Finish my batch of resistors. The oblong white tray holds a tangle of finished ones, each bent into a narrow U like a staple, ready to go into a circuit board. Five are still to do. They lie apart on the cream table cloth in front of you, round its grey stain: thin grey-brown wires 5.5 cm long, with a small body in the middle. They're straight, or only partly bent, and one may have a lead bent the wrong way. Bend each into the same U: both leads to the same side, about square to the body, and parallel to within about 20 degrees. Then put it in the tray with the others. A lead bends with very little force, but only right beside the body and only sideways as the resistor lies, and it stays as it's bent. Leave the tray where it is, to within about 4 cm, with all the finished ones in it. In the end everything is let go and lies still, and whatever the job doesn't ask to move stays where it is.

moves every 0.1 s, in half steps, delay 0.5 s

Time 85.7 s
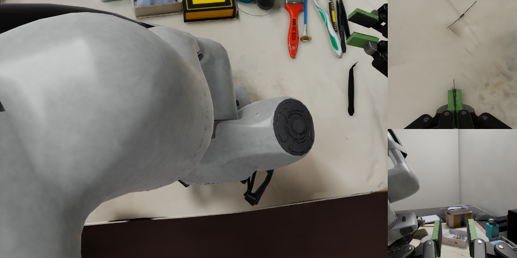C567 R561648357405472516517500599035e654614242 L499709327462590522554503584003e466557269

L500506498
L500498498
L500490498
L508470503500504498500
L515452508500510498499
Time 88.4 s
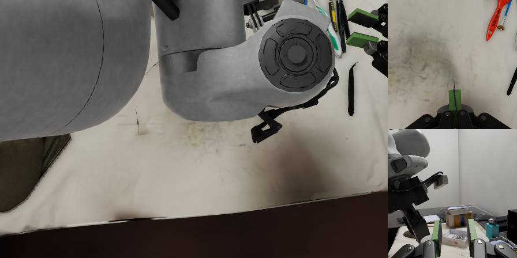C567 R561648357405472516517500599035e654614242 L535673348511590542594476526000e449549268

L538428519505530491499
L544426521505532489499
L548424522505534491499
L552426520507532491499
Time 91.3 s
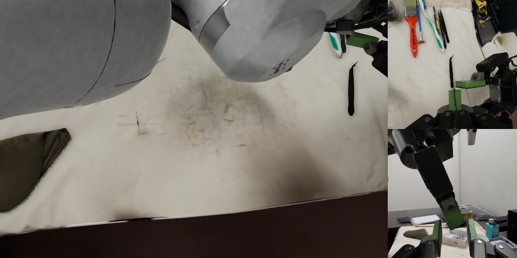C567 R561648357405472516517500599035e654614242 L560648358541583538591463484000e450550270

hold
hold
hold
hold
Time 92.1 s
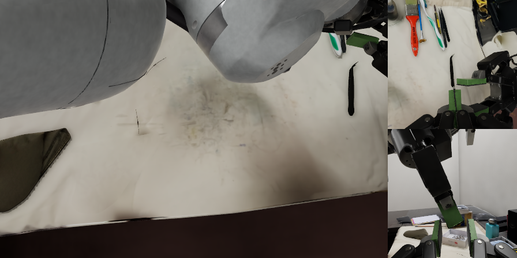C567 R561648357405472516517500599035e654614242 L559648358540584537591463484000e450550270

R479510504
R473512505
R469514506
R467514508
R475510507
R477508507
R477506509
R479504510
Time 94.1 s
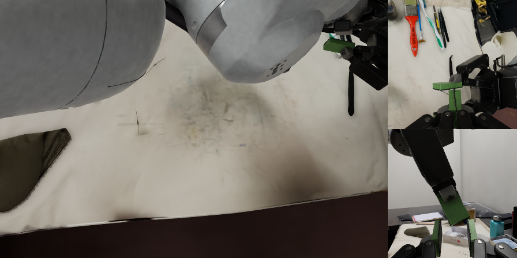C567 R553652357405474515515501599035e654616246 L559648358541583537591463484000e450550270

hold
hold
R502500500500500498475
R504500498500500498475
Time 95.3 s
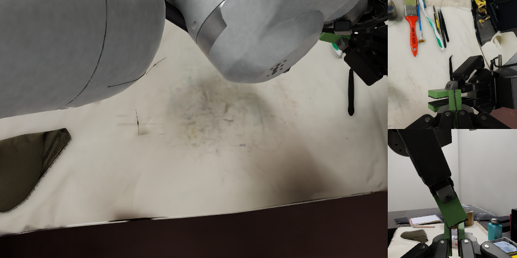C567 R552651358405472516517500599010e655618246 L559647358541583537591463483000e450550270

R500502498500500498533
R500502498500500498519
R498504498500500498506
R498504498
R498504498
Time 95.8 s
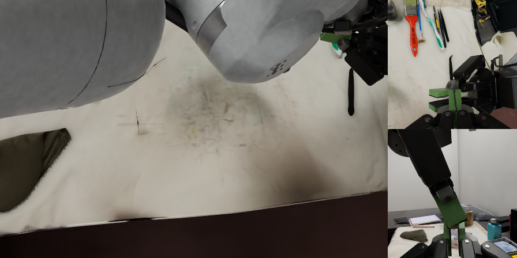C567 R553651358406472517517500598025e655618246 L559647358541583537591463483000e450550270

R498502498
R498502498
R496502498
R496502498
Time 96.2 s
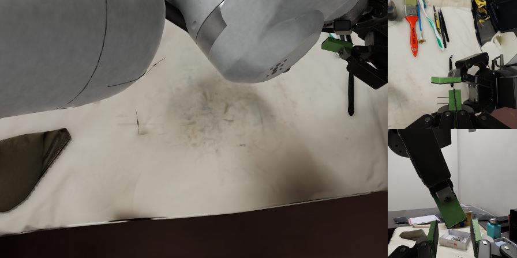C567 R553651358405472517518500598044e655618246 L559647358541583537591463484000e450550270

R496500498
R496500498
R496500498
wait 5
L498496502
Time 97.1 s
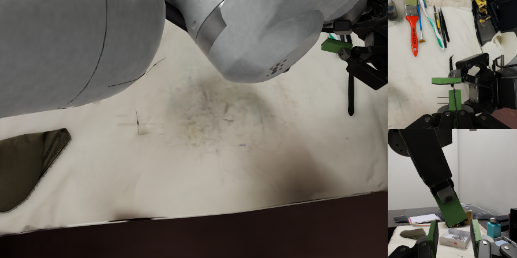C567 R553651357405473517517500598044e655617246 L559648358541583537591463484000e450550270

L496492502
L479492504498500502499
L463490506498502502500
R504498500 L438498511495506505500
R508496499 L416504510495508505500
R510496499 L419504502493508505499
R516494498 L414510496493510505499
R525490497 L414514492491512505500
R531486496 L410520493491512505499
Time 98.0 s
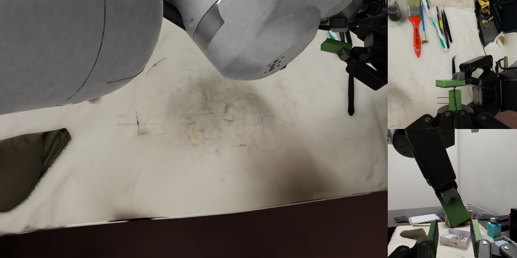C567 R553651357405473517517500598044e655617246 L555649361539585537592465483000e448549270

R531486496 L427514491494510503499
R533484494 L427516491494510503500
R535484494 L425518491493510505499
R537482494498496504500 L416522494493512505499
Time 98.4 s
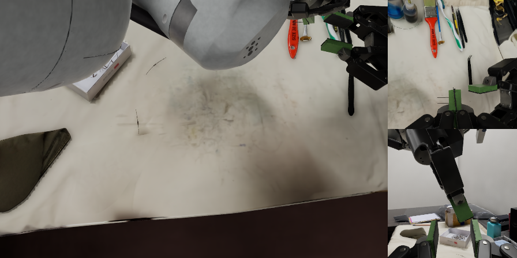C567 R553651358405473517518499598044e655616245 L544652364537587533593468481000e446548270

R533484496498496504500 L428514493494510503499
R529484497496496503500 L426514497494510503499
R526486499496496503500 L422516497494510503499
R524486499496496503500 L413520500493512505499
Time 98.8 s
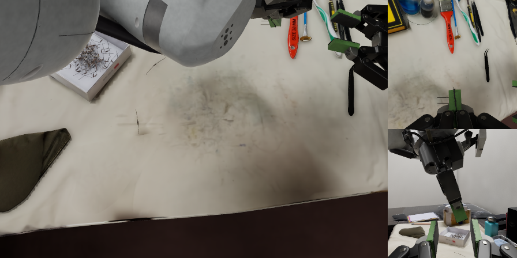C567 R556650357405474518519498598044e654615243 L533657365534589529593471478000e443548271

R522488499495496505500 L428514497494510503499
R520488498495496505500 L428514497494510503499
R518490498493496505500 L426514497494510503499
R518490498493496505500 L418520498494510503500
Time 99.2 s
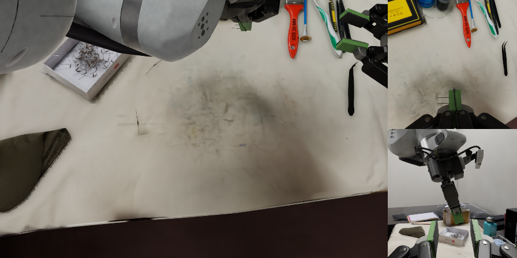C567 R558649357405474518519497598044e654614242 L521663367531592524593475475000e441547271

R518490498495496505500 L432514496494508501499
R516492500496496503500 L430516498494510501499
R510494501 L430518500494510503500
R504498500 L421524503494512503500
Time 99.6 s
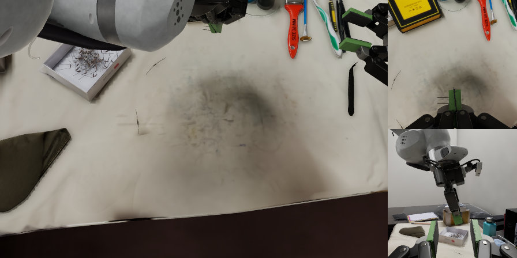C567 R559649357405474518519497598044e654613242 L511667369528594521593478472000e439547272

L435520502496508503500
L433524506496508503499
L431528508494510503500
L422536511493510505499
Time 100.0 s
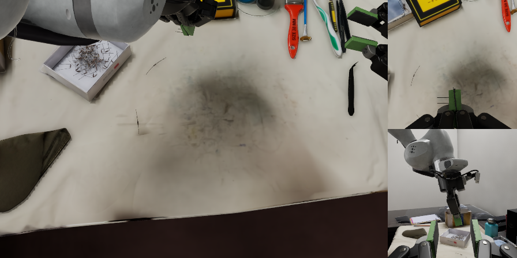C567 R561648357405472517517500598044e654613241 L500672371526595517593481468000e438547273

L436530510496508503499
L436532512495508505500
L434534512493510505500
L424538515493510505499
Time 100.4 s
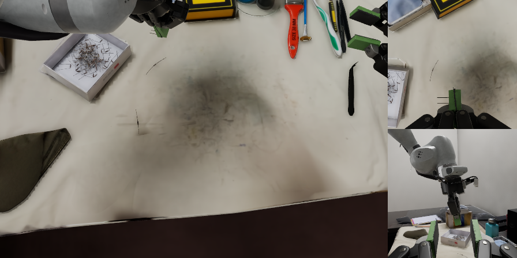C567 R561648357405472517517501599044e654613241 L489675372523596513592483465000e437548275

L438530517495508505500
L437532521495508505499
L437534523493510505499
L428540526493512507500
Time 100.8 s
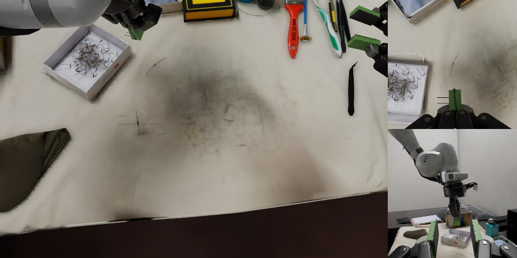C567 R561648357405472517517500599044e654613241 L478680373520598509591485462000e436548277

L445532524495508505500
L453538521496508503500
L464542518498508504499
L468544516498506502499
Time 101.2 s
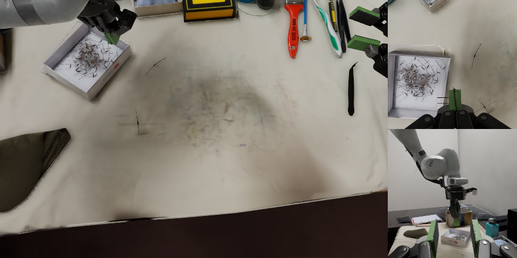C567 R561648356405473516517500599044e654613241 L467685374516598506590487459000e437550281

L476536517
L486534516500504500500
L496532518
L502530516
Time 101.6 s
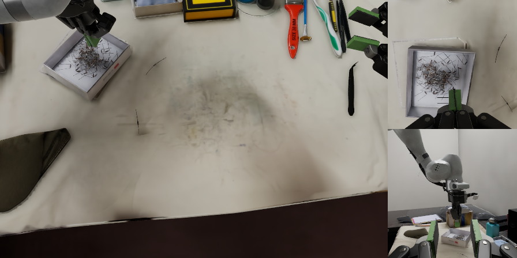C567 R561648356405473516517500599044e654613242 L457691376513599503589490455000e438552285

L504528517
L502526514
L502518514
L504518515
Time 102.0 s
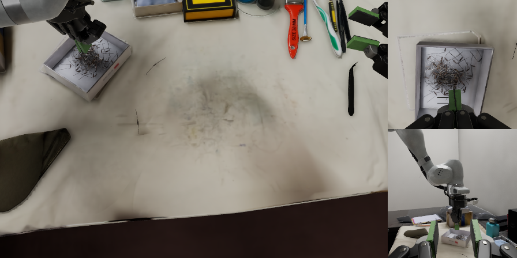C567 R561648356405473516517500599044e654613242 L453697376511599500588490454000e440554290

L507518513
L507518513
L507514513
L507510513
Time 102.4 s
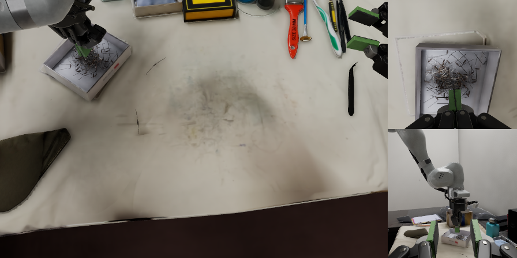C567 R561648356405473516517500599044e654613242 L453700377511599500588491454000e442555292

L507506513
L507504513
L505502511
L501502506
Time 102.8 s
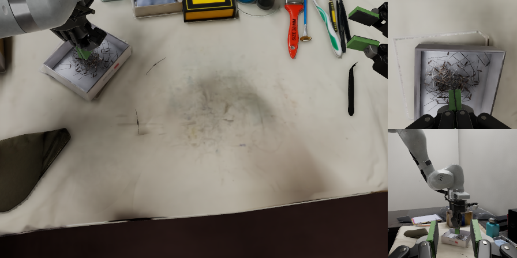C567 R561648356405473516517500599044e654613242 L453702377511599500588491454000e442556293

L502502504
hold
hold
hold
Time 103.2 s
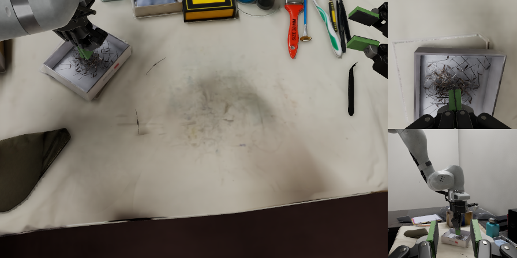C567 R561648356405473516517500599044e654613242 L454703378512599501588490453000e442557294

hold
hold
R500500500500500500491 L500498500498500500517
R500500500500500500491 L500496500498500500517
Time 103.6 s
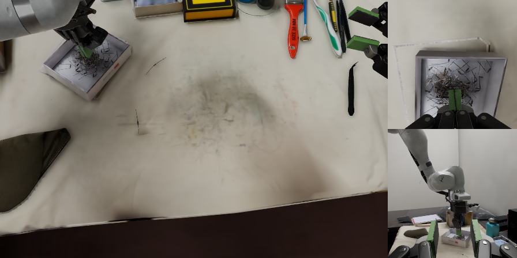C567 R561648356405473516517500599044e654614242 L454703378512599501588490453000e442557294

R500500500500500500491 L500498498498500500516
L498498498
L498486496
L498476496
L509460495502502498500
L517446492504504498500
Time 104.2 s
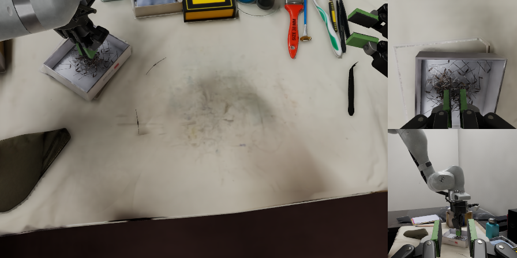C567 R561648357405473516517500599035e654614242 L454703379512599502588490453017e442557294

L542440487513512495527
L565442482521518494527
L584462474527522493527
L593482467531524492514
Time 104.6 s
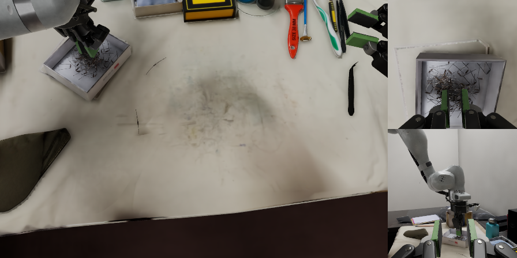C567 R561648357405473516517500599035e654614242 L454702380513599502588490453017e442557294

L577494465525522493500
L573502466527522493500
L572504474527522493500
L559506481525518495500
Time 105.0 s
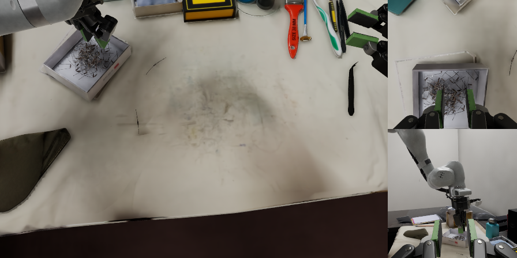C567 R561648357405473516517500599035e654614242 L462696382516598510584492447042e442555291

L548518484521516496500
L535526490516514498500
L531530498514512498500
L523524507510508499500
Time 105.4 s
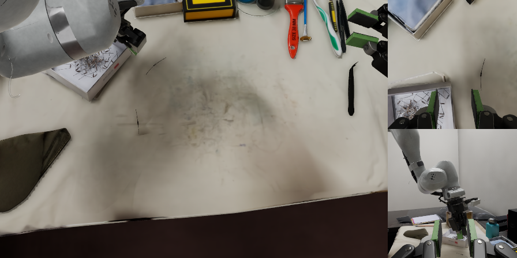C567 R561648357405473516517500599035e654614242 L476696379523595522577496436044e444555290

L519524510506506499500
L513524512
L509522509504502500500
L507522507
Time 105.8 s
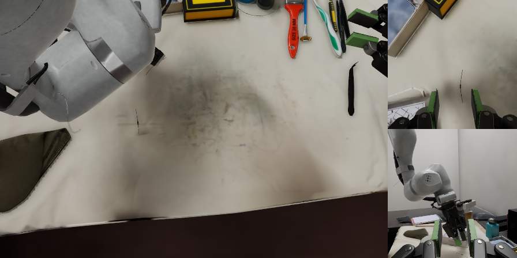C567 R561648357405473516517500599035e654614242 L484699376527591530572501430044e444557292

L507518505504502500500
L505518507
L503518506
L501514508
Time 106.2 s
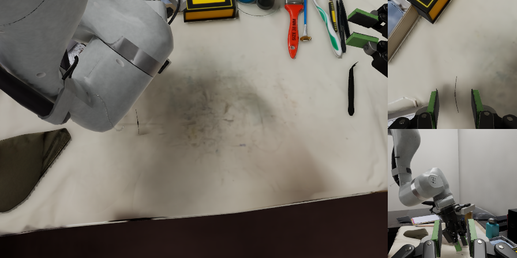C567 R561648357405473516517500599035e654614242 L486703376529590531570502429044e443560298

L497510508
L497506506
L496502503
hold
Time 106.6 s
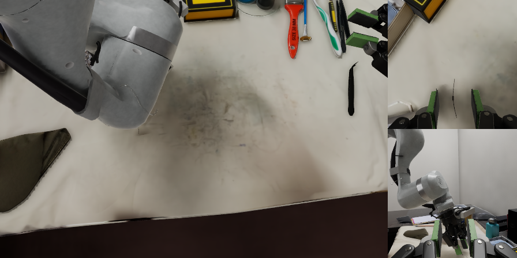C567 R561648357405473516517500599035e654614242 L487706376530590532570502428044e443562301

hold
hold
hold
hold
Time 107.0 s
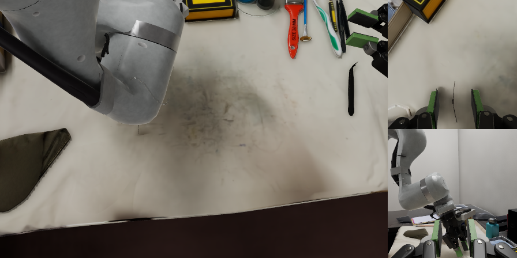C567 R561648357405473516517500599035e654614242 L487707377530590532570502428044e444564303

hold
hold
hold
hold
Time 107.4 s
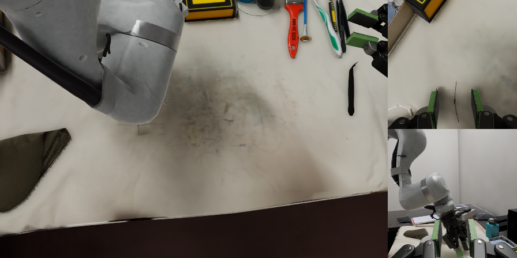C567 R561648357405473516517500599035e654614242 L487707377529590532570503428044e444564303

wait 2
L498500500500502500473
L496504498500504500473
L496506498500504500473
L495510495500504498489
L498510496
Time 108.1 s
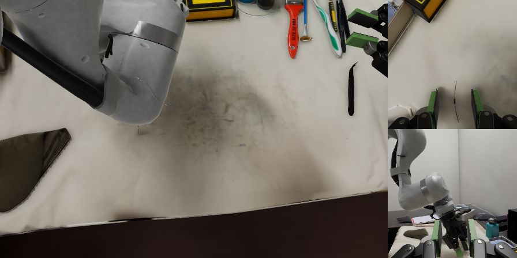C567 R561648357405473516517500599035e654614242 L487707377529590533570504428044e445564303

L502508496
L506506499
L508508499
L508508499
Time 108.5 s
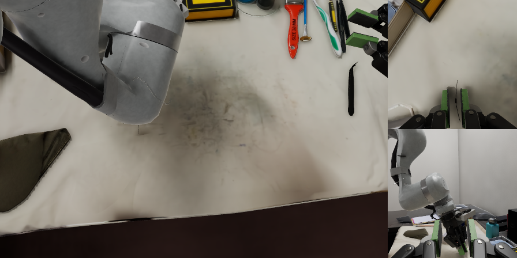C567 R561648357405473516517500599035e654614242 L486707377528590533569505428017e445564303

L508508501
L508510501
L508510501
L508510501
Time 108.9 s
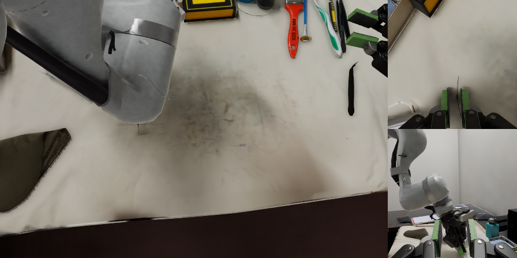C567 R561648357405473516517500599035e654614242 L485708376529590533568505427017e445564303

L508510499
L508510499
L506510501
L504506500
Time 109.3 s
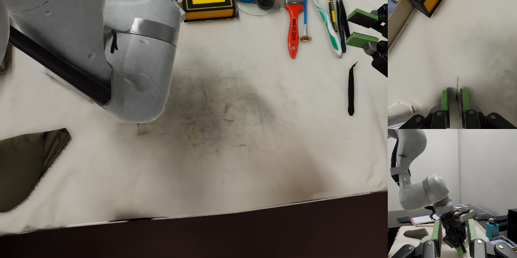C567 R561648357405473516517500599035e654614242 L485708376529590533568505427017e445564303

L502506500
L500506498
L498506498
L498506496
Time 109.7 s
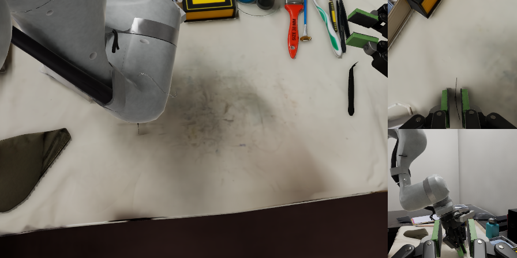C567 R561648357405473516517500599035e654614242 L486709376530590533568504427017e446564303

L498504496
L498502496
L497500496498498502500
L497498496
L497498496
L497498496
L497498496
L497498496
L497498496
L495498495
L495498495
L495498495
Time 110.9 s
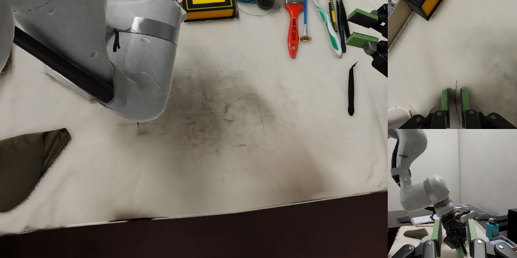C567 R561648357405473516517500599035e654614242 L487709377530590533568504427017e446564303

L497498496
L497498496
L497498496
L497498496
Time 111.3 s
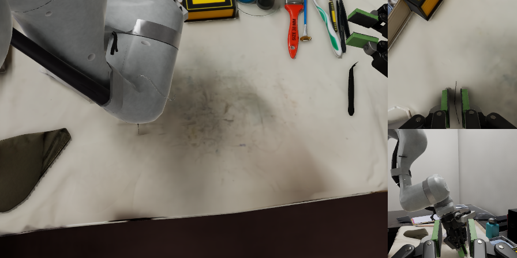C567 R561648357405473516517500599035e654614242 L487709377530590532569503427017e445564303

L497498496
L497498496
L497498496
L497498496
L497498496
L497498496
L497498496
L497498496
L497498496
L497500496
L495500495
L495502495
L495502493
L495504493500500500486
L495506493500500500486
L495504493500500500486
L497504496
L497504496
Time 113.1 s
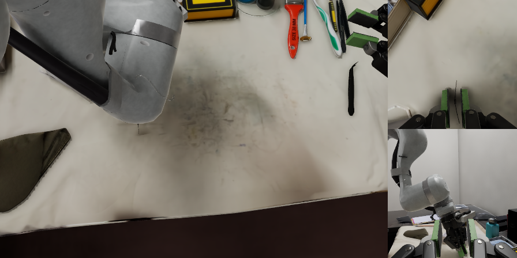C567 R561648357405473516517500599035e654614242 L487709377529590532569503427017e445564303

L497506496
L497506496
L497506496500500500490
L497506496
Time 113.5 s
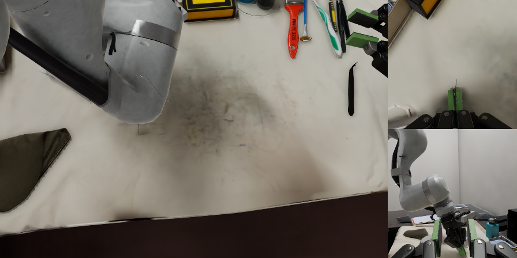C567 R561648357405473516517500599035e654614242 L486709377529590532569503427003e445564303

L497506496
L497506496
L497508496
L496500498
L496492498
L507472495500496498499
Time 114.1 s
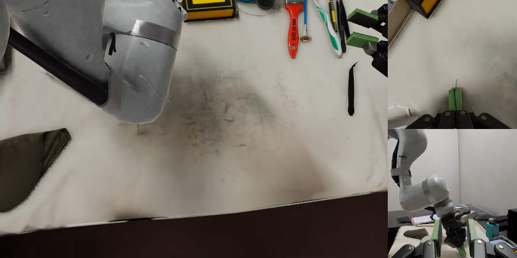C567 R561648357405473516517500599035e654614242 L486709377529590532569503427000e445564303

L515452492500494496499
L531432490499490494499
L546414489499488490499
L560402483497484488499
L570398474498480486499
L583394466496478483499
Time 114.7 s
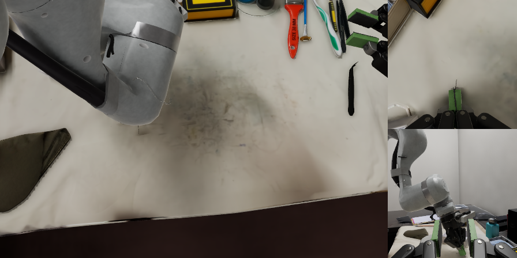C567 R561648357405473516517500599035e654614242 L487709376529591531570503428000e445564302

L589394464494476483499
L595394465492474481499
L595394467492472481499
L592394469492474481499
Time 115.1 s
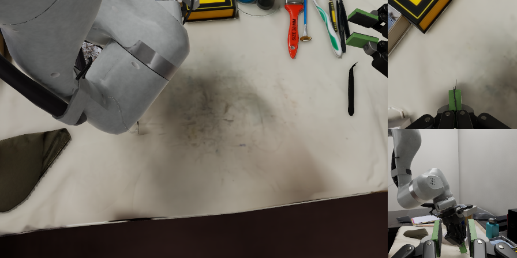C567 R561648357405473516517500599035e654614242 L495700375530590532575498434000e445560296

L592396471492474481499
L592396473490472481499
L592396473490472481499
L594394473490472479499
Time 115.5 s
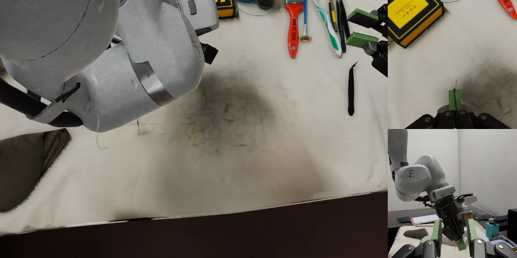C567 R561648357405473516517500599035e654614242 L510687371533589533583490445000e448554285

L600390476490472479499
L605386478490472479499
L609384483490470479499
L606390489492474481499
